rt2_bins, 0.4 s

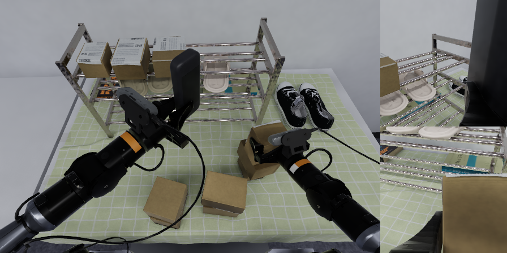R 317 -207 234, 89 26 -38, 28 -96 0, 94. L 293 33 416, 73 -68 -1, -68 -73 1, 24. Camera -5 7 749, 58 3 -82, 0 -100 -3

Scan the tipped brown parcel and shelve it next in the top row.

0 128 130 129 113 182 129 13 128 128 128 128 128 128 255
